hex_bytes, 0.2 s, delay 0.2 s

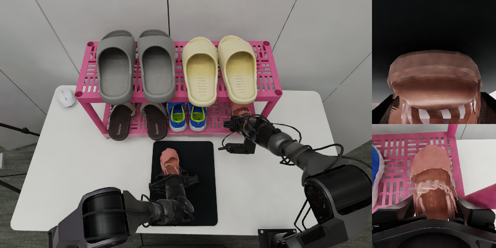R 218 754 402, 3 82 58, 100 -1 -4, 59. L -40 831 234, -13 72 68, -98 -1 -18, 58. Camera 866, 1 89 46, 100 -1 0

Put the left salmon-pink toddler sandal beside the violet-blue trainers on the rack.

800800800800800800CE979E7D27A88277FD80ED14
